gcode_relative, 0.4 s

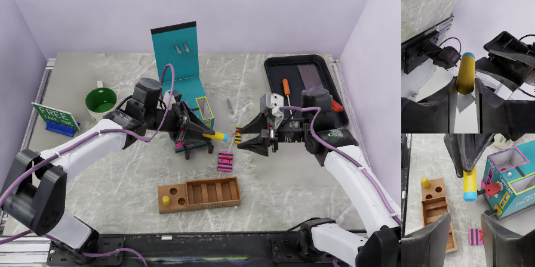R 234 -112 246, 15 96 -25, 99 -14 3, 40. L 251 -24 235, 9 -92 -37, 45 -29 84, 19. Camera -174 22 975, 50 -3 -87, -2 -100 3

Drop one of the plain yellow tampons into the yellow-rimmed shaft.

T1 G91 G1 X8.2 Y29.4 Z-9.7 A0.6 B0.4 C0.4 S40.0
T2 G91 G1 X0.0 Y0.0 Z0.0 A0.0 B0.0 C0.0 S0.0
